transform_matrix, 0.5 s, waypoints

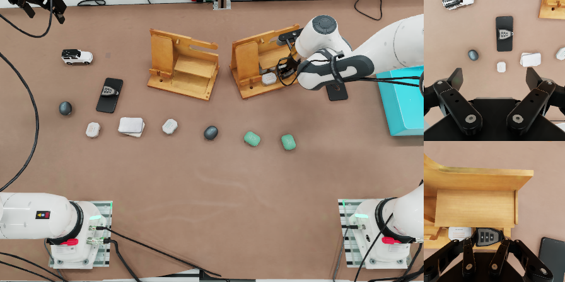R 590 -265 35, 18 7 -98, 30 -95 -2, 61. L 541 508 419, -4 6 -100, -23 -97 -5, 88. Camera -48 26 1045, 32 2 -95, -1 -100 -3
right matrix: 0.936 0.299 0.185 0.590 0.290 -0.954 0.075 -0.265 0.199 -0.016 -0.980 0.035; gripper: 0.061
left matrix: 0.972 -0.230 -0.037 0.541 -0.228 -0.972 0.056 0.508 -0.049 -0.046 -0.998 0.419; gripper: 0.088

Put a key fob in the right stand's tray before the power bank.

right matrix: 0.935 0.300 0.189 0.597 0.291 -0.954 0.074 -0.263 0.202 -0.015 -0.979 0.026; gripper: 0.027
